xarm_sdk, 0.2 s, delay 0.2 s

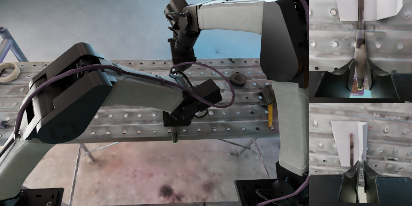R 428 -115 87, 35 5 -93, 8 -100 -3, 8. L 255 -84 20, 56 2 -83, 2 -100 -2, 28. Camera -82 2 598, 58 -4 -81, -4 -100 1
right.set_servo_cartesian([427.8, -115.2, 87.0, -178.4, -20.8, 4.1])
right.set_gripper_position(82)
left.set_servo_cartesian([255.5, -84.4, 19.7, -178.8, -34.0, 0.4])
left.set_gripper_position(275)

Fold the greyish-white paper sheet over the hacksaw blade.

right.set_servo_cartesian([426.0, -64.5, 73.7, -180.2, -21.1, 1.2])
right.set_gripper_position(0)
left.set_gripper_position(0)
